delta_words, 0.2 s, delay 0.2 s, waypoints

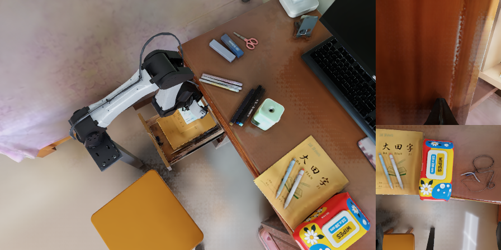R 320 455 -191, 41 86 31, 62 -1 -78, 98. L 65 998 417, 64 61 46, -49 79 -36, 0. Camera 786, 0 96 26, 100 0 0

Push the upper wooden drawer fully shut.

R right 0 tipaway 0 open 1 L right 5 up 33 tipaway 3 cw 1 tipright 4
